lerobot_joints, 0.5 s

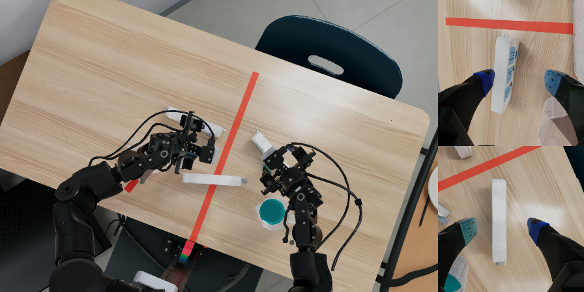R joints 48 38 -61 62 33 35 -25, 403 -136 130, 42 42 -80, 86 -46 20, 65. L joints -46 -30 60 74 -22 -41 45, 366 76 119, 30 -29 -91, -95 -11 -28, 64. Camera 312 -31 1299, 5 4 -100, 37 -93 -2
{"right_j1.pos": 47.6, "right_j2.pos": 38.3, "right_j3.pos": -60.6, "right_j4.pos": 62.0, "right_j5.pos": 33.2, "right_j6.pos": 35.1, "right_j7.pos": -25.3, "right_grip.pos": 69, "left_j1.pos": -46.4, "left_j2.pos": -30.4, "left_j3.pos": 60.2, "left_j4.pos": 74.1, "left_j5.pos": -22.2, "left_j6.pos": -41.3, "left_j7.pos": 45.2, "left_grip.pos": 68}

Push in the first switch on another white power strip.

{"right_j1.pos": 50.0, "right_j2.pos": 39.2, "right_j3.pos": -65.6, "right_j4.pos": 62.2, "right_j5.pos": 36.1, "right_j6.pos": 33.1, "right_j7.pos": -23.9, "right_grip.pos": 69, "left_j1.pos": -54.9, "left_j2.pos": -26.4, "left_j3.pos": 69.5, "left_j4.pos": 61.1, "left_j5.pos": -20.9, "left_j6.pos": -42.3, "left_j7.pos": 36.4, "left_grip.pos": 70}
